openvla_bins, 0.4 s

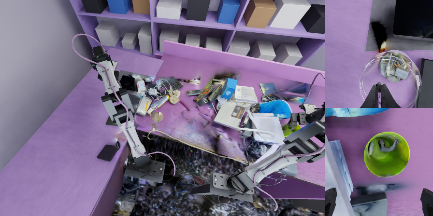R 736 92 766, 18 41 90, 95 15 -26, 88. L -312 -169 869, -19 15 97, 97 17 17, 2. Camera 831, 0 -53 -85

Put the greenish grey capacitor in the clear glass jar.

128 128 128 128 128 128 255 127 129 133 128 128 128 0
